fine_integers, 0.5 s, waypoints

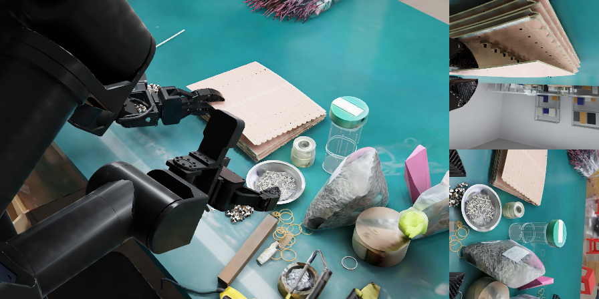R 263 -219 215, 80 14 -58, 17 -98 0, 105. L 465 127 68, 92 -36 -14, 15 0 99, 10. Camera -206 -689 959, 45 54 -71, 76 -65 0
26250,-21924,21512,-27117,-2362,-13930,10520,46536,12699,6771,14496,10501,8409,1025

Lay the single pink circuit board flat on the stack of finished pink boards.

26250,-21924,21512,-27117,-2362,-13930,10520,44622,13534,7371,16534,11595,7709,3172
